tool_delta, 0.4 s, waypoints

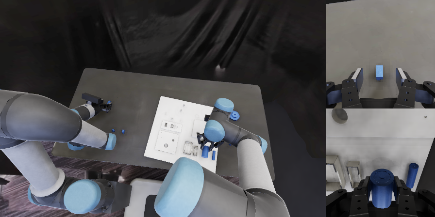R 241 896 212, -9 91 -41, 98 0 -22, 31. L -320 896 470, 25 71 66, 94 -1 -35, 47. Camera 951, 2 90 44, 100 -2 0

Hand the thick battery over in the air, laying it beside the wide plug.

R562436444518510547469 L500500500500500500501
